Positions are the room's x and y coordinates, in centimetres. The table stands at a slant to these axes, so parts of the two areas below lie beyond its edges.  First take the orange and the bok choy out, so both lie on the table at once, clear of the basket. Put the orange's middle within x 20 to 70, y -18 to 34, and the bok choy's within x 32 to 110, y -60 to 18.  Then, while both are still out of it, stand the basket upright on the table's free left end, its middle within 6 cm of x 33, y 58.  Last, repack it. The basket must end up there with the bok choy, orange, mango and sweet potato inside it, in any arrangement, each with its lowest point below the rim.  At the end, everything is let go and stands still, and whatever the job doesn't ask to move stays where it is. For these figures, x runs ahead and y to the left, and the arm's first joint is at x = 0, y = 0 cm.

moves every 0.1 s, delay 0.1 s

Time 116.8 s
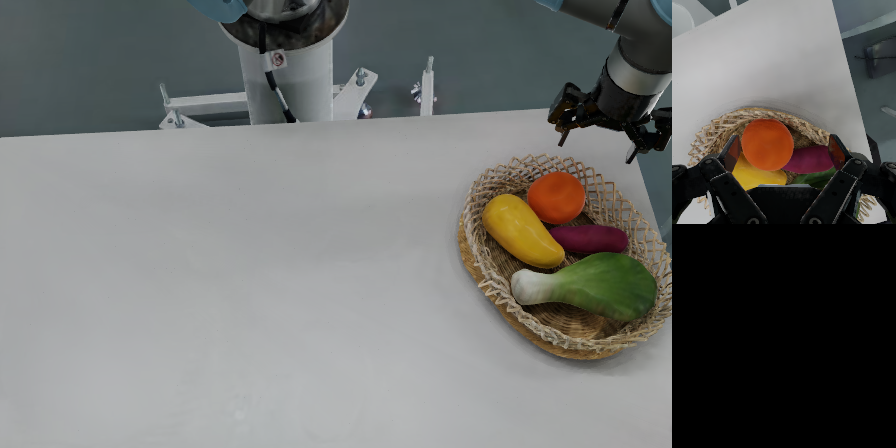C562 R594714389500600500405500531088

done
